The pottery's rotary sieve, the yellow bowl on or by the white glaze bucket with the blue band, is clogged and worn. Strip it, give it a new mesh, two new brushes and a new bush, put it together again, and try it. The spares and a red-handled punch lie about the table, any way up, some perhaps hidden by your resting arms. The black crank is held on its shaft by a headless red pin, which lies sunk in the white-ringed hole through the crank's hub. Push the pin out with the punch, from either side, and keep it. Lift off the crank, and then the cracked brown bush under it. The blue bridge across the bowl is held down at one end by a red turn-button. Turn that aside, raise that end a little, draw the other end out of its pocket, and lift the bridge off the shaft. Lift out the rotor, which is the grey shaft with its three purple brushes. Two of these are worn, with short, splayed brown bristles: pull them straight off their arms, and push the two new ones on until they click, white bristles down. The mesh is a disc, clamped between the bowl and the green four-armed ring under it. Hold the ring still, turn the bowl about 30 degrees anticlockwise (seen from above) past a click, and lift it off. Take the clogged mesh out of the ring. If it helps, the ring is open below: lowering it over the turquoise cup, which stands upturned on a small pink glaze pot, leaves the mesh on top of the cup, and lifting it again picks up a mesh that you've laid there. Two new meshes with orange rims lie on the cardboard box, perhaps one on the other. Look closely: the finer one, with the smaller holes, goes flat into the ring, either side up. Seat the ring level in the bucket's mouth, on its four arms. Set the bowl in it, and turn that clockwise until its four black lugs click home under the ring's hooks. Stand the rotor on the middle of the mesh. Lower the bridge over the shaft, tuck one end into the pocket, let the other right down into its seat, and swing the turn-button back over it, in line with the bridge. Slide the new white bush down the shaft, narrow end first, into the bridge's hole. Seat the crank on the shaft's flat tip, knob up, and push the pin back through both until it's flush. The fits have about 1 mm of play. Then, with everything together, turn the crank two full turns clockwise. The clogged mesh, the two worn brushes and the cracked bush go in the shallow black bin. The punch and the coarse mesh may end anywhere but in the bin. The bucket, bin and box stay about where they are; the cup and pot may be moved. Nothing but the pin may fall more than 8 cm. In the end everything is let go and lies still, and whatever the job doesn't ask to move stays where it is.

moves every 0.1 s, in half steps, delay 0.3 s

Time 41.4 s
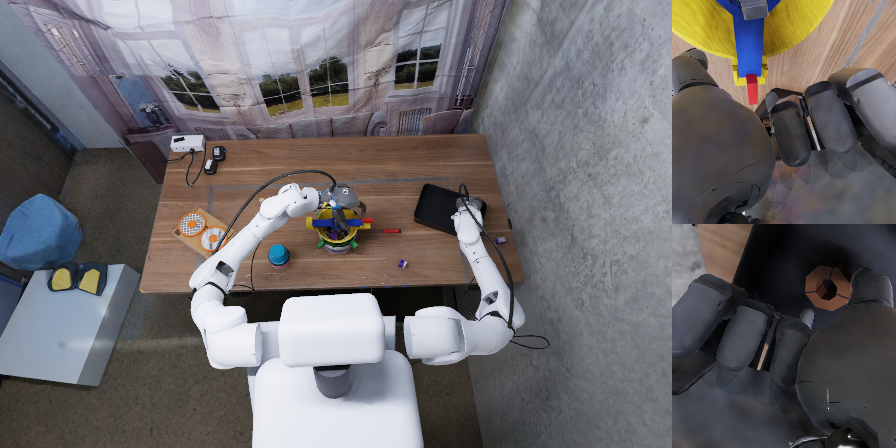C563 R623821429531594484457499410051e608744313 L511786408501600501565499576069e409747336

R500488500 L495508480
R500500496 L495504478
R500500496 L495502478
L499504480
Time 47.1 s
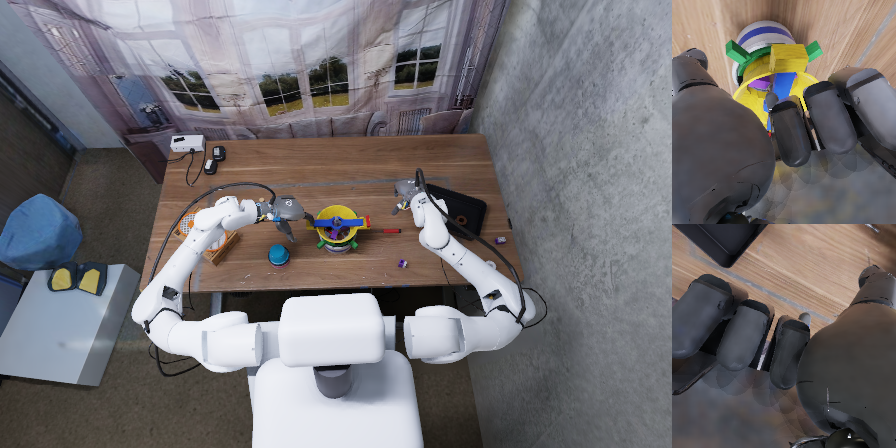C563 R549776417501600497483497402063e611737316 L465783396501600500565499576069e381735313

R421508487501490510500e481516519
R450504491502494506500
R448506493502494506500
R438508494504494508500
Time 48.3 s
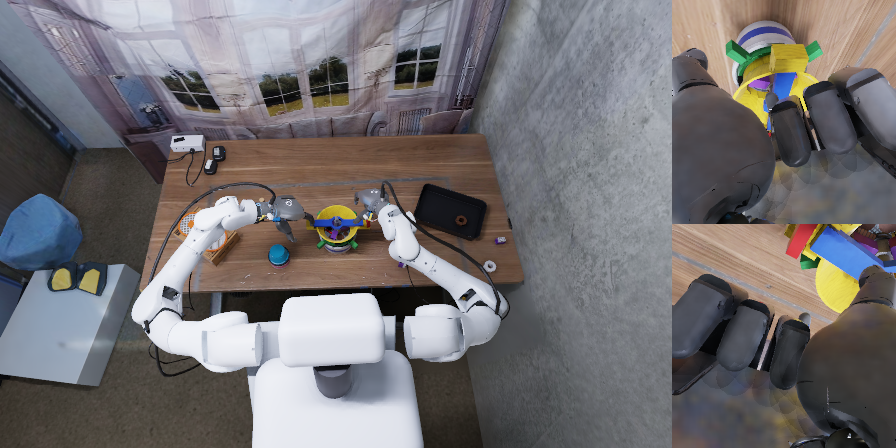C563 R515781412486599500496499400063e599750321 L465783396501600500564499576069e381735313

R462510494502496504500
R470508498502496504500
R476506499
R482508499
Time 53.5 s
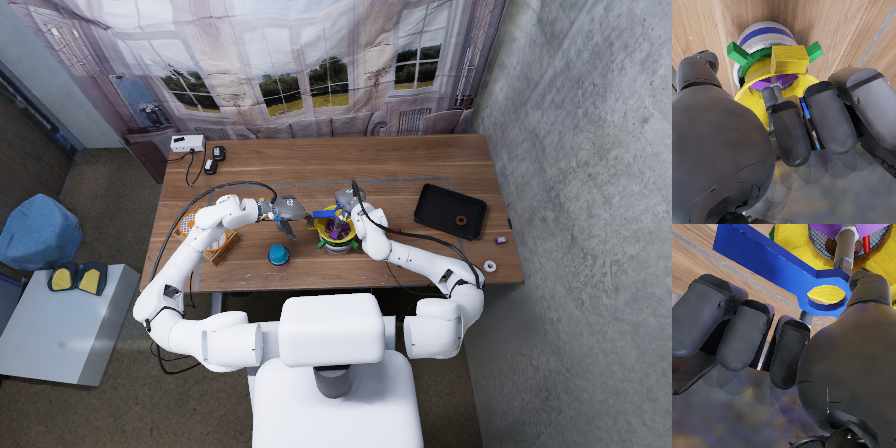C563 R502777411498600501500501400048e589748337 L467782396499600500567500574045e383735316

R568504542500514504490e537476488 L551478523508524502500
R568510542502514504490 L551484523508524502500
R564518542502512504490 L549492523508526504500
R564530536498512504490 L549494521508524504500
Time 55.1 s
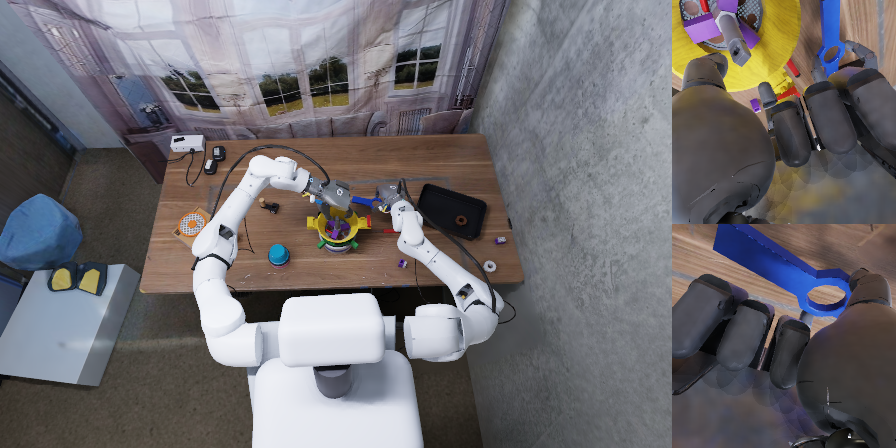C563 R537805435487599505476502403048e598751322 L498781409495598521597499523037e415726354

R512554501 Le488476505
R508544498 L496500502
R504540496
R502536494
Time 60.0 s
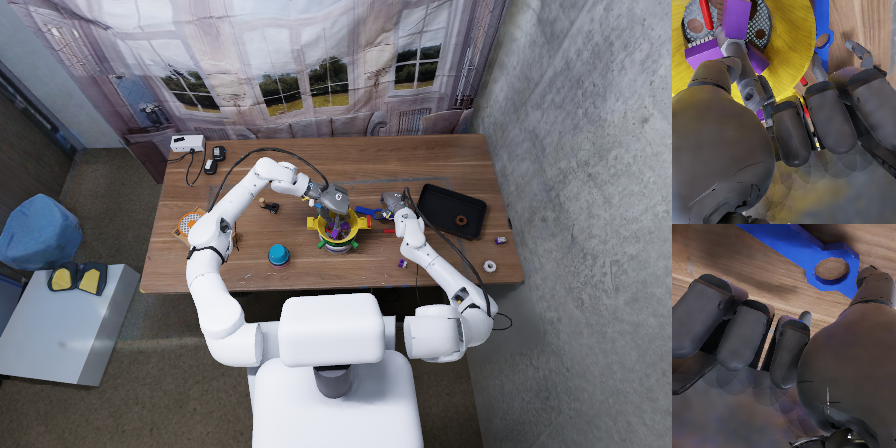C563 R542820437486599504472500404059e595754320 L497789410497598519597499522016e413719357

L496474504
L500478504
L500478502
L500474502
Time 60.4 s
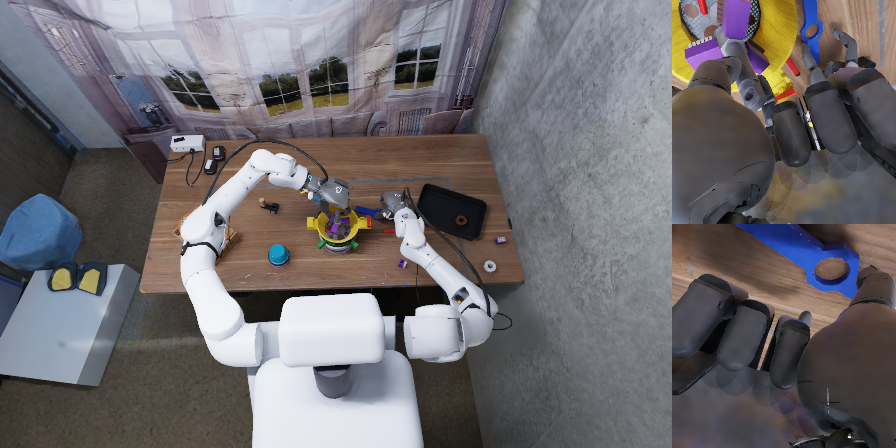C563 R542820437486599504472500404059e595754320 L497779410497598520598499522016e411713358

L500476502e496472506
L500478502e496472506
L498480502
L500480502
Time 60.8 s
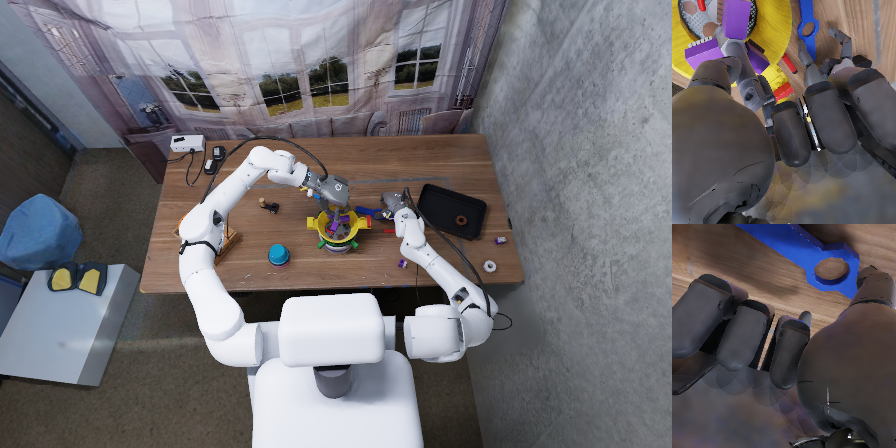C563 R542820437486599504472500404059e595754320 L497776410497598520597498522016e411711358

L502484502
L502490502
L500494502
L500494500
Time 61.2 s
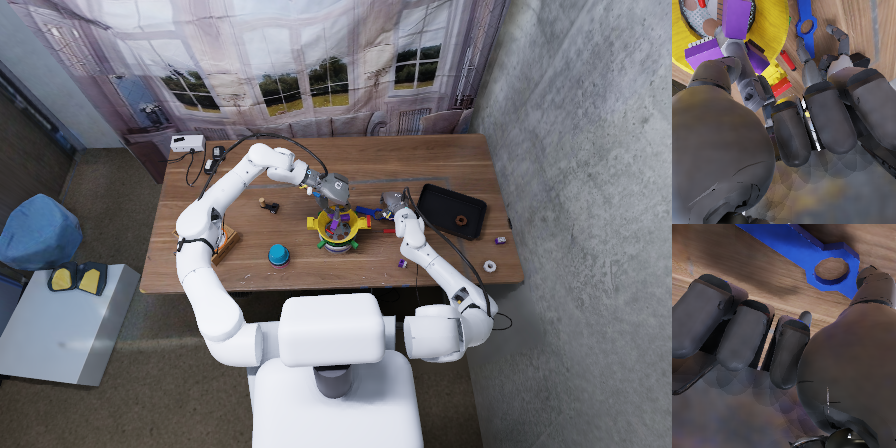C563 R542820437486599504472500404059e595754320 L497773410497598520598499522016e410708358

L500494500
L502494500
L502496502
hold
hold
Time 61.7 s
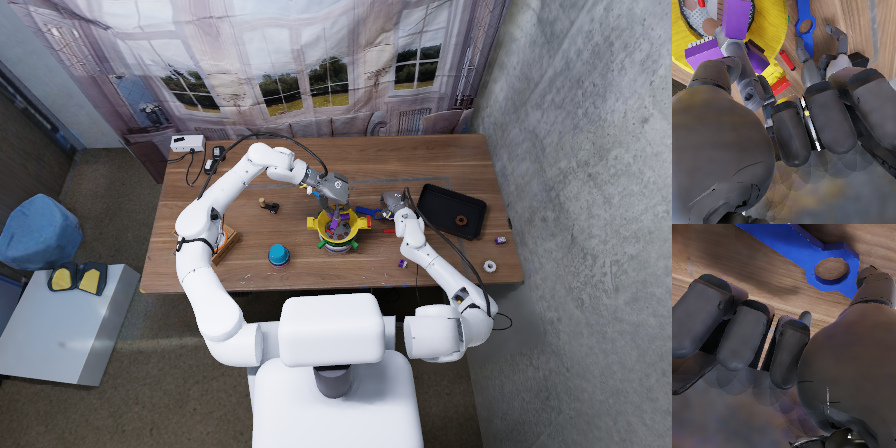C563 R542820437486599504472500404059e595754320 L497773411497598520598499522016e410707358

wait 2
R500454500500498500480 L479472487502492494490
R500408500500498500480 L456442471505484488490
R490378503504496500492 L436430466507480486490
R476376499504492502500 L432432466507478486490
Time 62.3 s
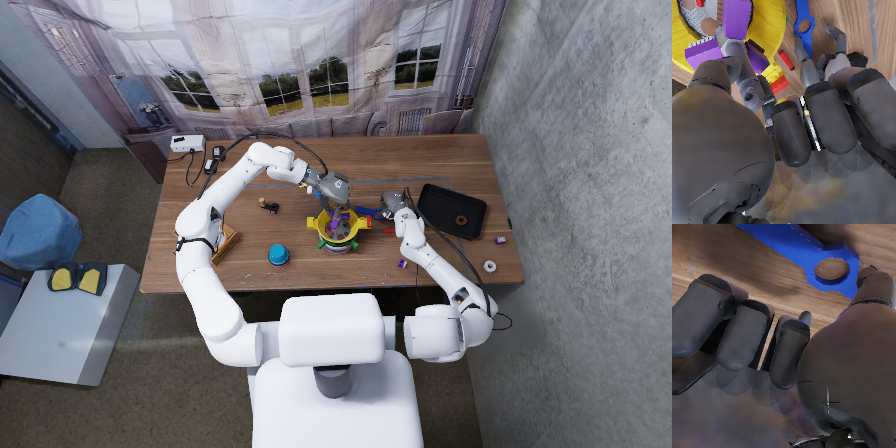C563 R542819436486599504473500404055e596753320 L497771410497598520597498523016e407707357

R455390481502484504500 L436432464507478486490
R442400473504478506500 L436430464507480486490
R430412464504472506500 L436430464507480488490
R426420460502470506500 L436430466507478486490
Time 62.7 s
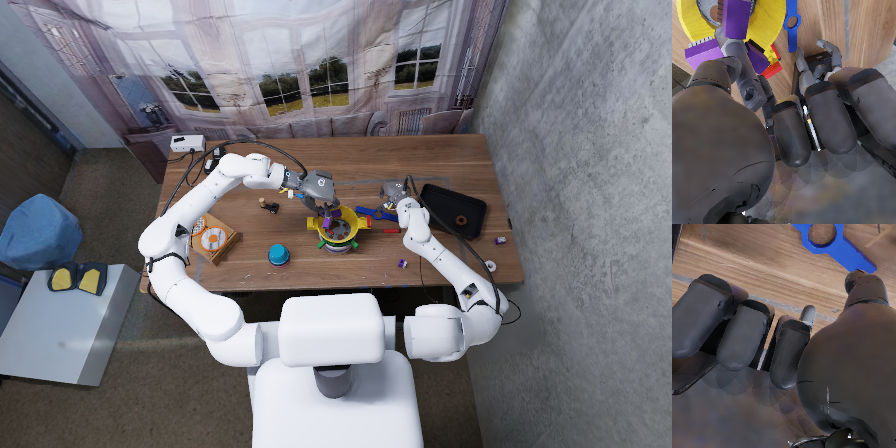C563 R539799434485599502477499403040e601748322 L487758404504597524593487536016e389705343

R436430464502474506500 L459458480506486492490
R446440473502478506500 L480488493
R451448475502480504500 L498502496
R471464486502488502500
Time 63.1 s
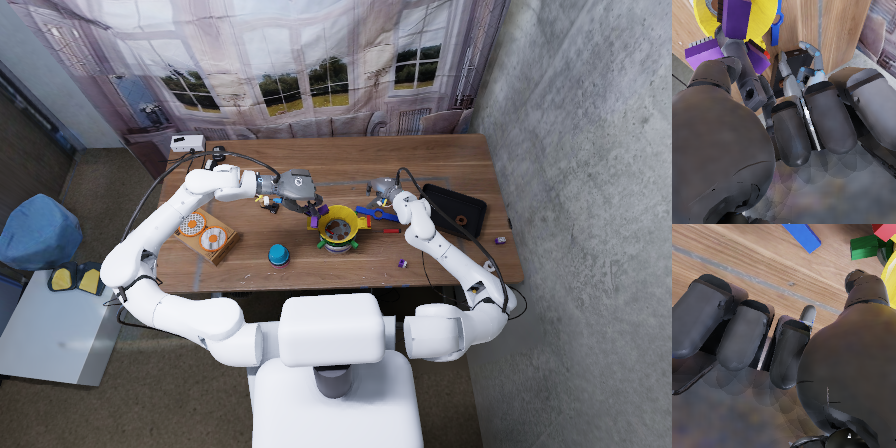C563 R526783426480598499496498400040e604743323 L476744398510595529585477547016e376701326

R469464484502488502500
R459460478502484504500
R448448473502480506500 Le502512502
R467464484502488504500 Le502512502
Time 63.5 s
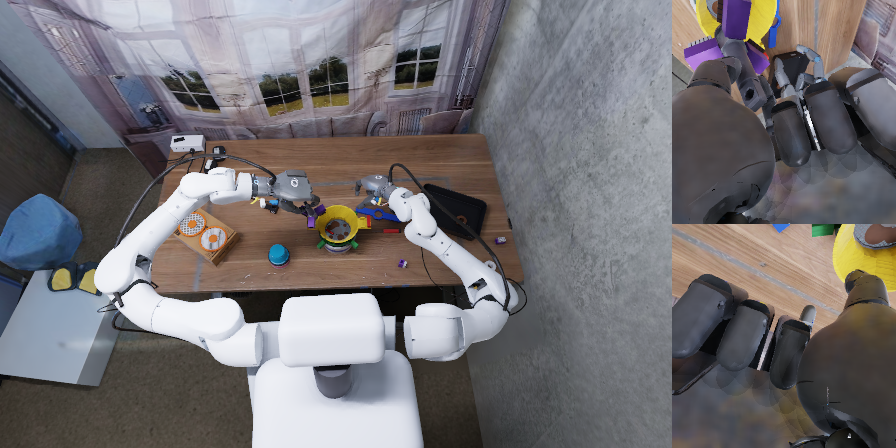C563 R517775421478598497508498400040e605742325 L475744397510595530585477548016e375701323

R467462486502488502500
R459458478502482504500
R446448473502478506500
R469466484502488504500
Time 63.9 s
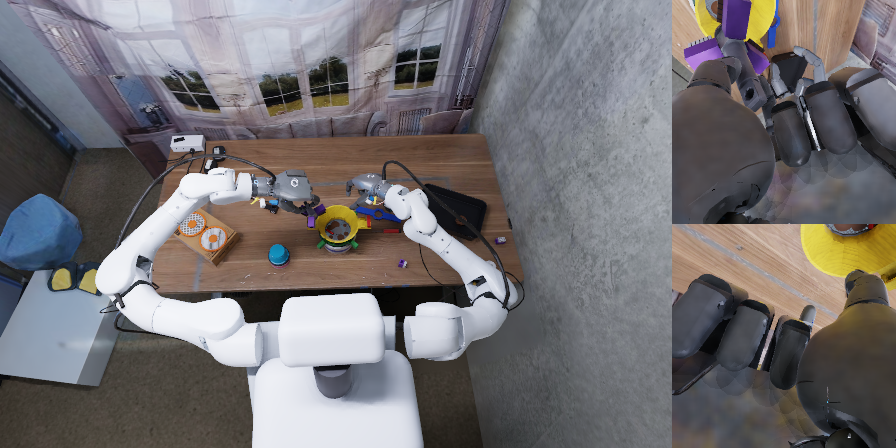C563 R510768417476597494518499402040e604741327 L475744397510595530585476548016e375702323

R467464486502488504500
R457460475502484504500
R449452475502482504500
R465466484502486502500
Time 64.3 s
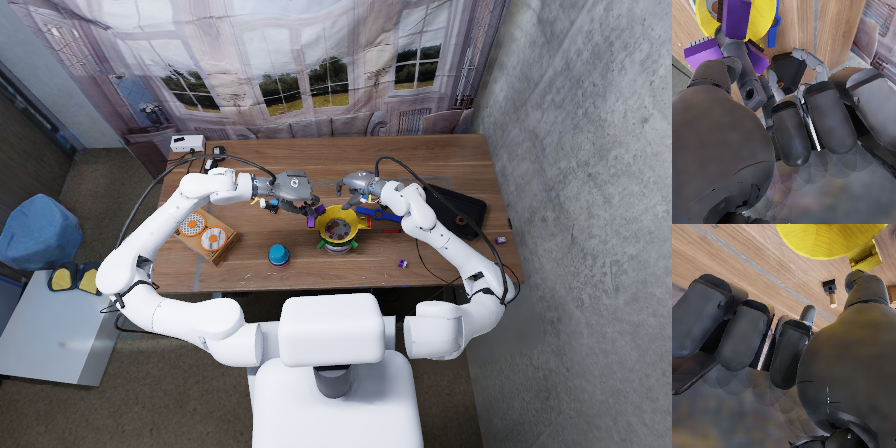C563 R502761412474596492529499404040e602740331 L475744397510595530585477548016e375702323

R471472486502488502500
R475476488500490502500
R475476488500492502500
R480480493500494502500 Le504512504
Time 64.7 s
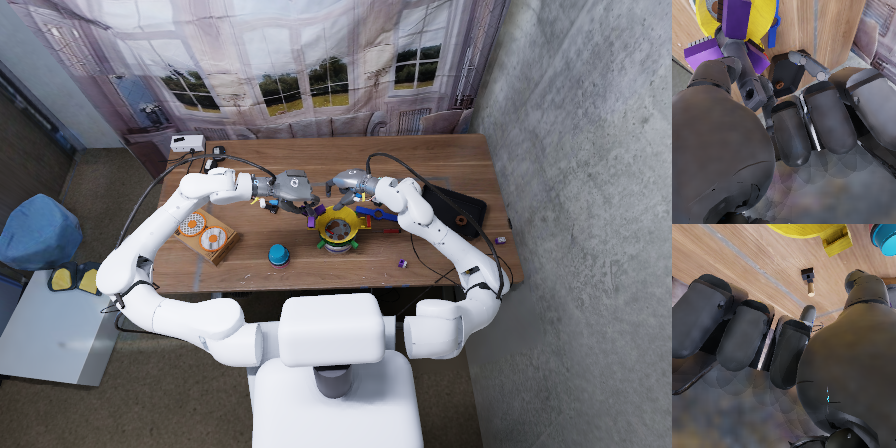C563 R495753408473596489539501408040e600739335 L475744397510595530585477548016e375702323

R483484491500494502500 Le504512504
R486488493500494502500
R488490495
R490492497500496502500
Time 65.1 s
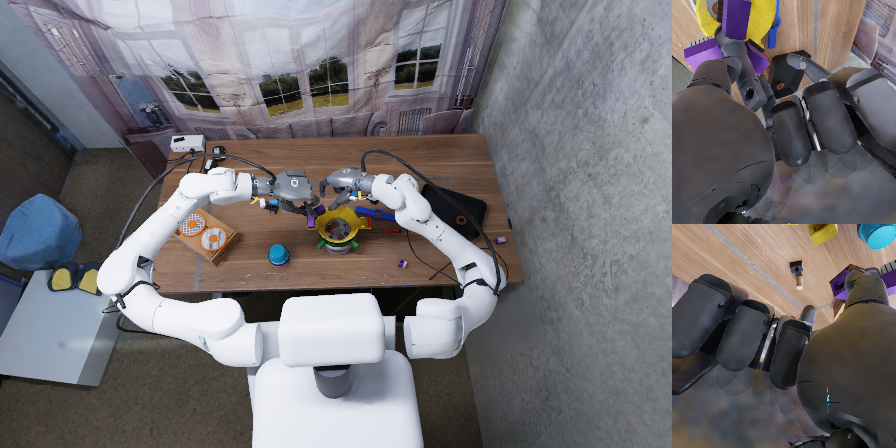C563 R490749405473595488544501410040e598739338 L475744397509595530585477548016e375703323

R488490495
R488490495500496502500
R492492498
R496498500
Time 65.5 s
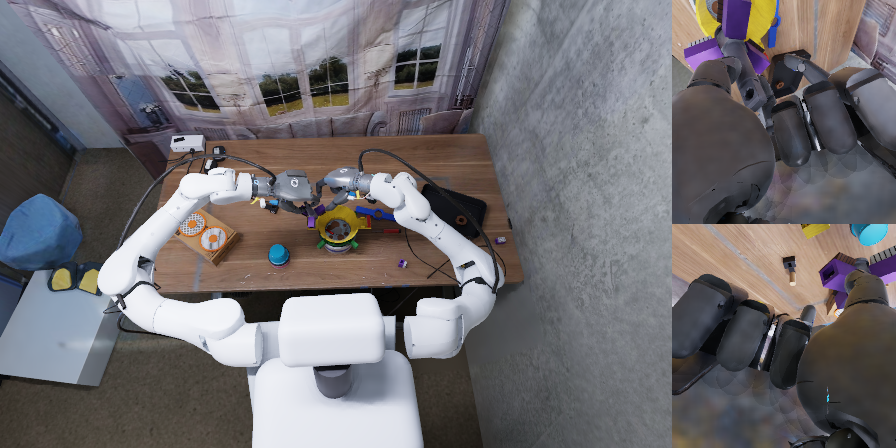C563 R488747404472595487547501411040e597739339 L475744397510595530585476548016e375703323

hold
hold
hold
R492514500
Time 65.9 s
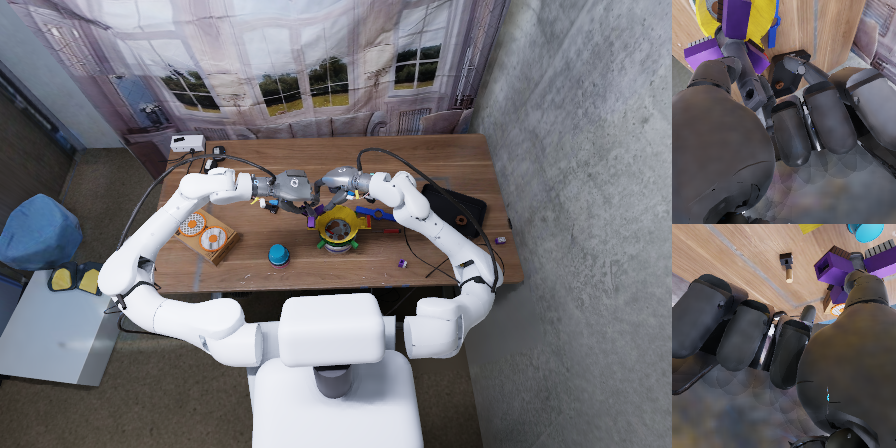C563 R487746403472595486548502412040e596739339 L475744397510595530585477548016e375703323

R488528497500502500500
R488536493
R488536491
R488530493
R490526493
R494518496500500502460
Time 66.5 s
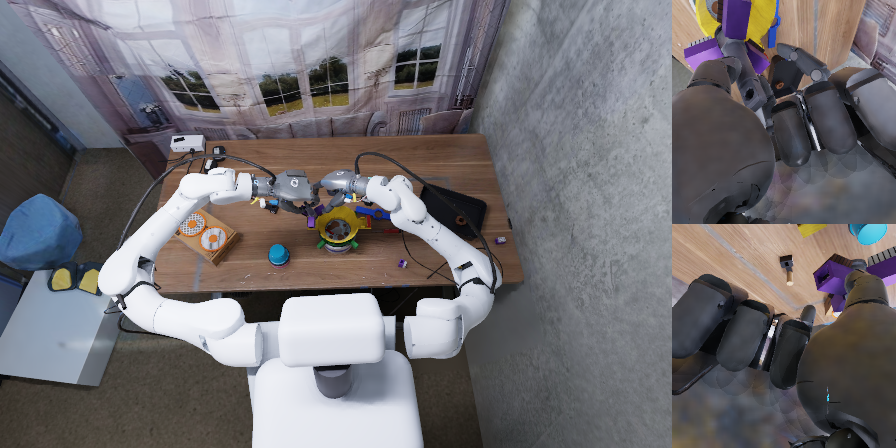C563 R486751403472595487547502412040e596740338 L475744397510595530585477548016e375704323

R498510498500502502460
R502504500500502500486
R502502500500502500486
R502502502500500500486
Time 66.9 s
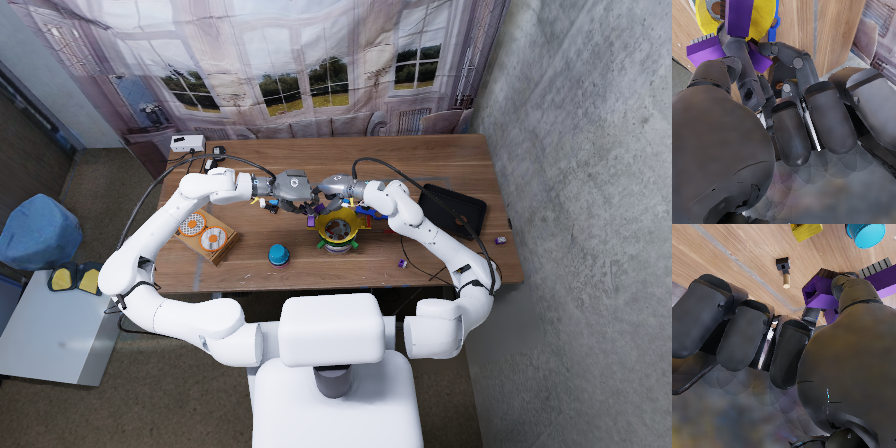C563 R484754402471595487547502412018e596742337 L475744397509595530585477548016e375704323

R510500505
R516500509
R527498516
R533498522
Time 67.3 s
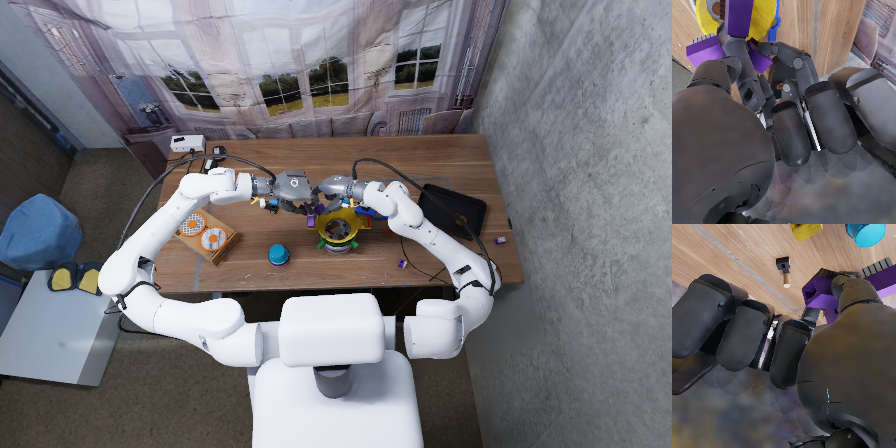C563 R484754402471595487547503412018e596742336 L475744397509595530585477548016e375704323

R537498526 L494502502
R536500528500506496490 L492504504
R525500516 L496502502
R517500509
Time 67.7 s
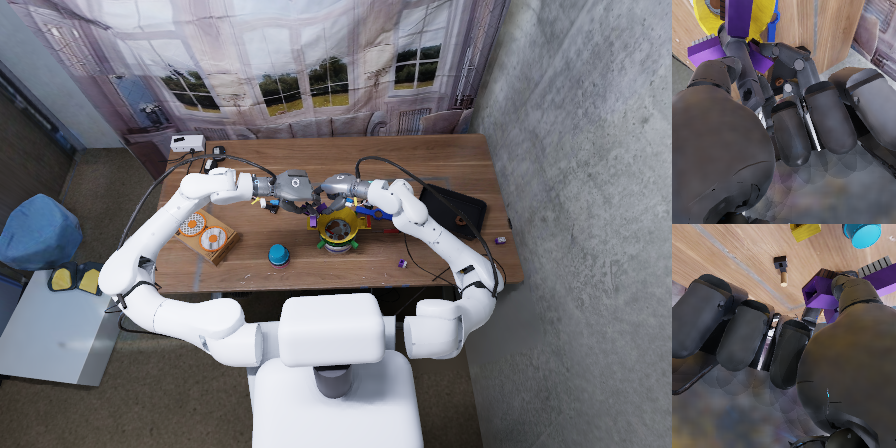C563 R487753403470594486549503413018e598741336 L476743397510595530585476547016e375704323

R516496509
R514496509
R514498509
R510500505
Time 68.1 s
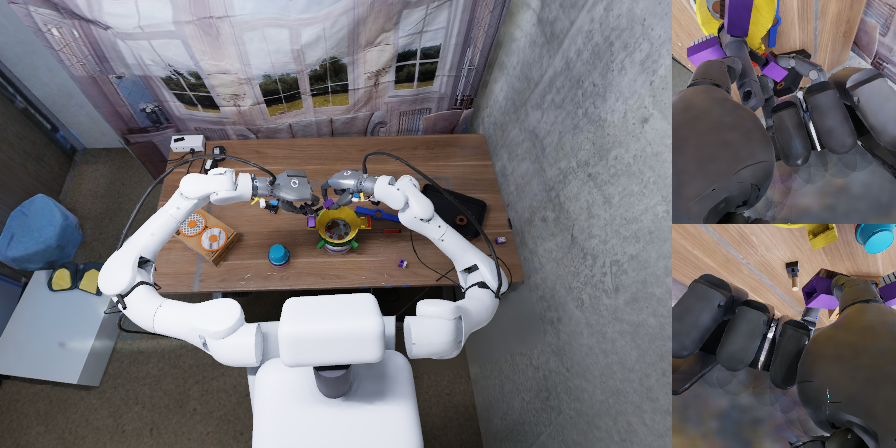C563 R492753406471595487547502412018e599740335 L475744397510595530585477548016e375704323

R504500502
hold
hold
R528510506500506496490
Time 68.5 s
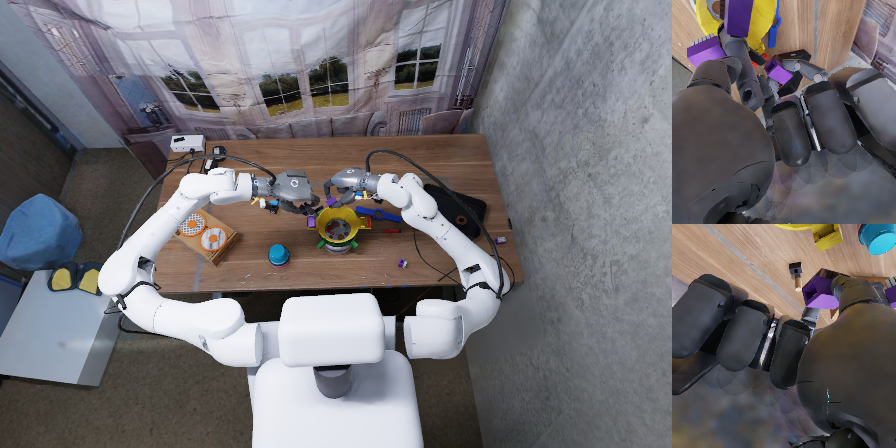C563 R494753407471595487547502412018e600739335 L475744397510595530585477548016e375704323

R554522509500510494490
R569528512500514492490
R542520506500508494490
R542518506500508494490
R554522509500510492490
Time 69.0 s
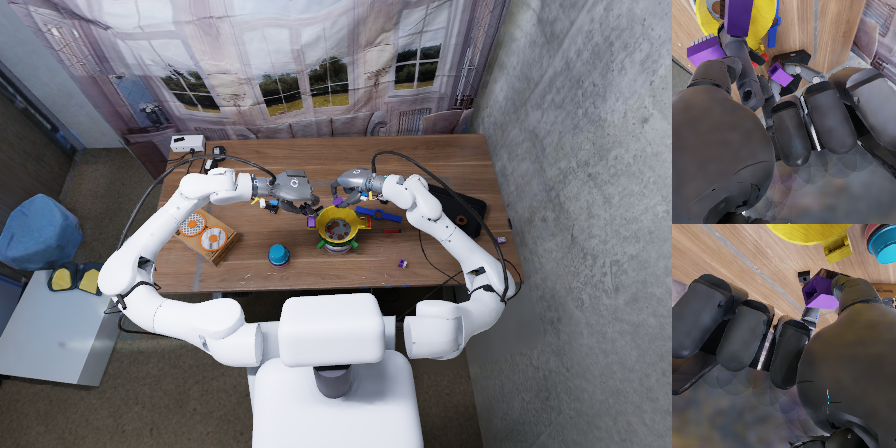C563 R501756409474596488543501410018e603738332 L475744397510595530585477548016e375704323

R567528512499512490490
R542518506500508494490
R544518509500508494490
R555524511500510494490
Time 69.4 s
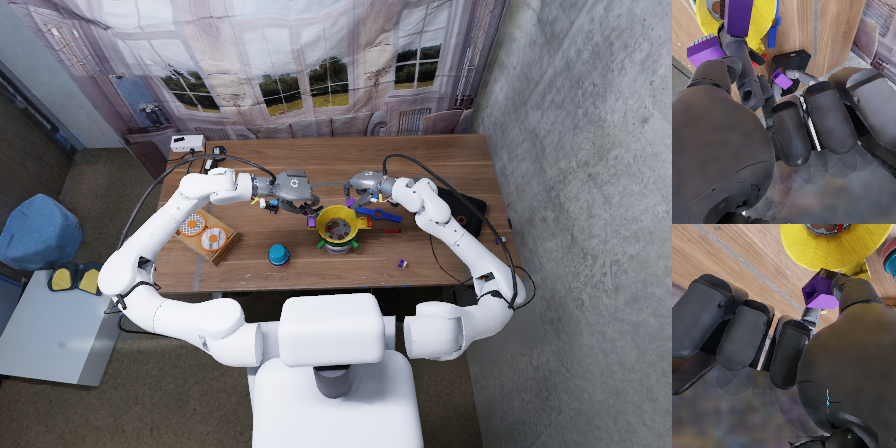C563 R511760410478597490537499407018e608735327 L475744397510595530585477548016e375704323

R567530514500512492490
R544520509498508494490
R544520507498508494490
R557524511500510492490
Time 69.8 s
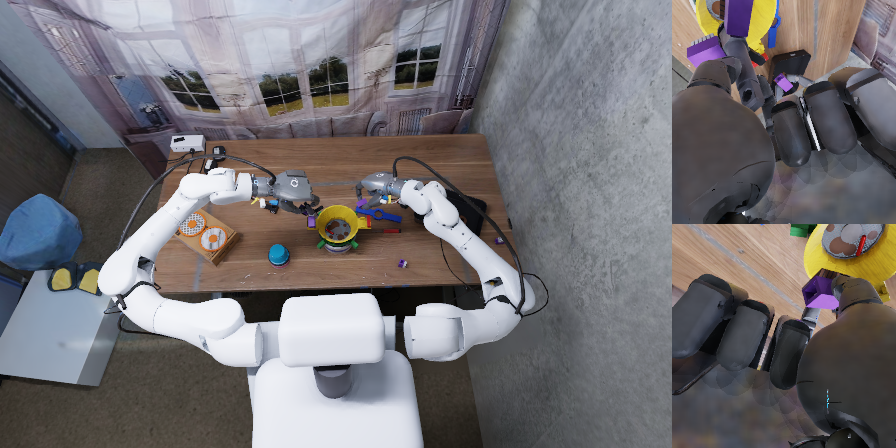C563 R521764413482598491531497405018e612733322 L475744397510595530585477548016e375704323

R571530514501514490490
R544520509500508494490
R544520509500508494490
R557524511500510492490
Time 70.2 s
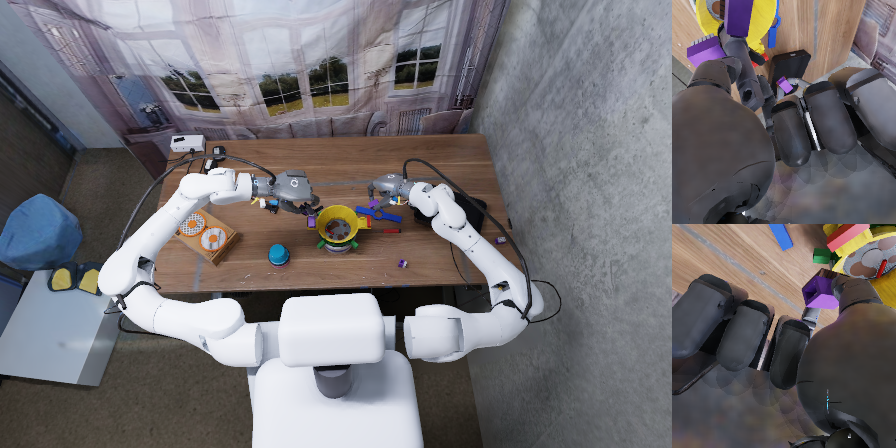C563 R531769415486599492524496403018e614730318 L475744397510595530585477548016e375704323

R571530514499514490490
R546520507500508494490e499512484
R544520509500508494490e497518484
R554526509498510494490
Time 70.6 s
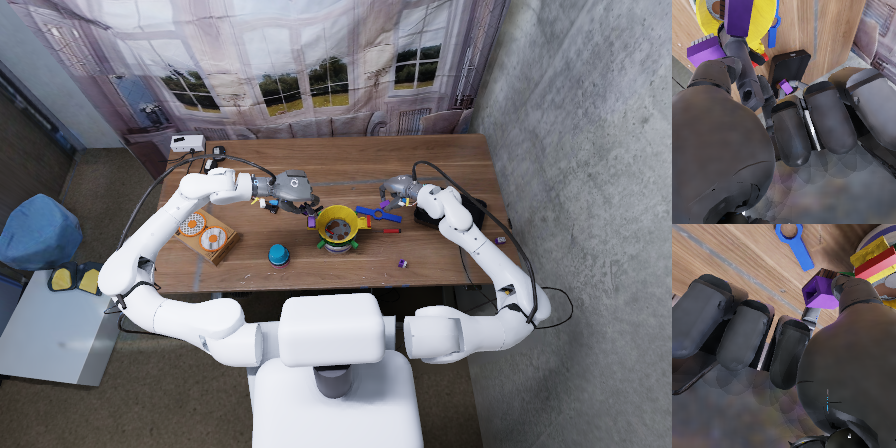C563 R541773417491599493517495402018e616728315 L475744397510595530585477548016e375704323

R569530514499514490490
R546520509500508494490
R544518507500508494490e497514486
R556524509500510492490e497516486
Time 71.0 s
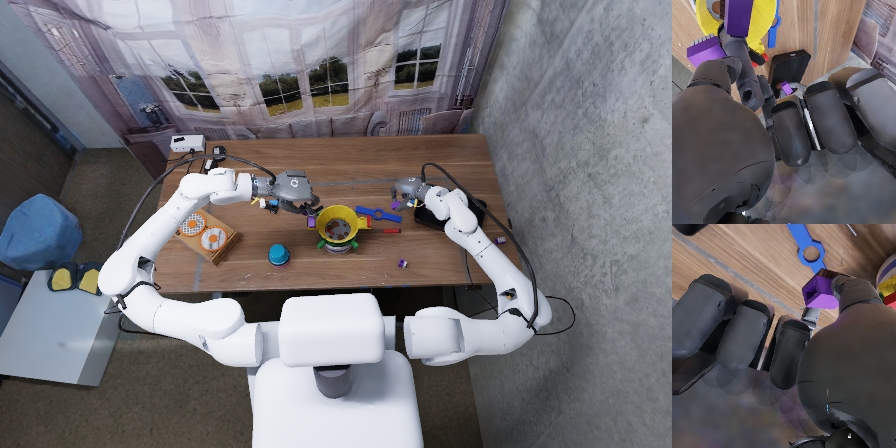C563 R552778419496600493510494401018e617729312 L475744397510595530585477548016e375704323

R567530512500514492490
R542520508500508496490
R544520509498508494490
R557524511500510492490
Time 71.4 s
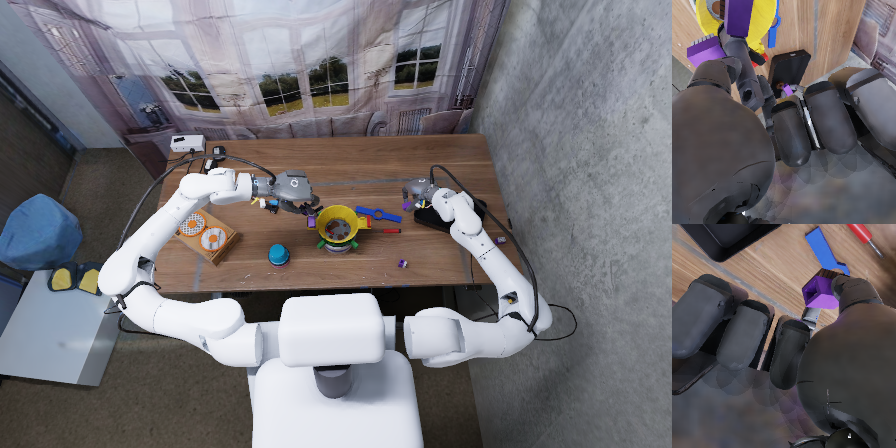C563 R562782421501600494504494400018e617730309 L475744397510595530585477548016e375704323

R569530514501514490490e496512492
R546520507498510494490e494518494
R540520506498508496490
R555522511500510494490
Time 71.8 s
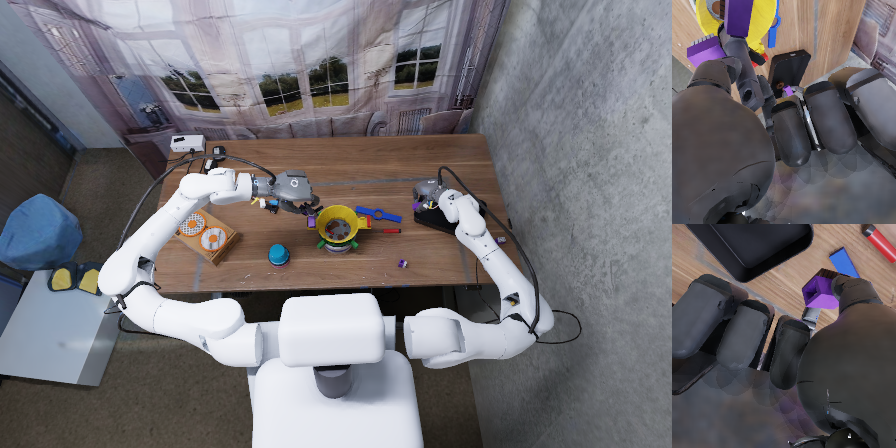C563 R573786423506600494497494400018e617730308 L475744397510595530585477548016e375704323

R569530514500514492490
R544520507500508494490
R544520507500508494490
R555526511500510492490
